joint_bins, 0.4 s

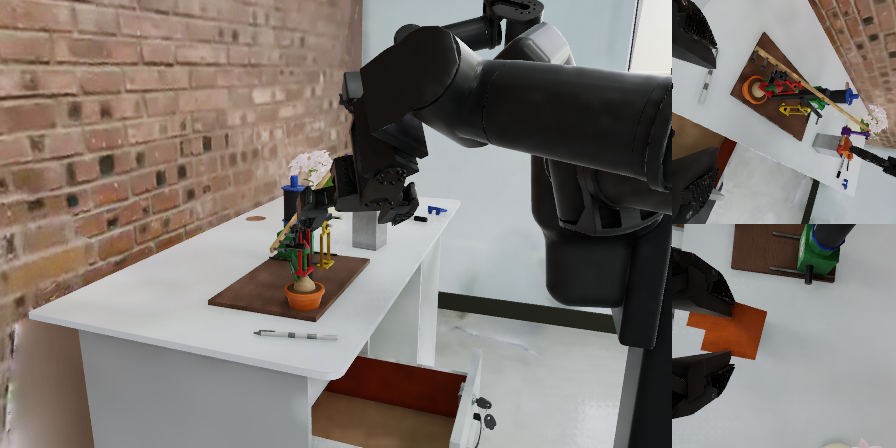R joints 16 -135 -19 -99 -159 59 -29, 438 -319 160, 24 2 -97, 10 -99 1, 39. L joints 99 61 123 -144 87 37 -41, 305 238 210, 40 -68 -61, -86 -50 1, 82. Camera 55 958 423, 34 -90 -27, -94 -35 0

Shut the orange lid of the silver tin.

126 131 130 121 128 124 125 124 128 128 128 128 128 128 128 254
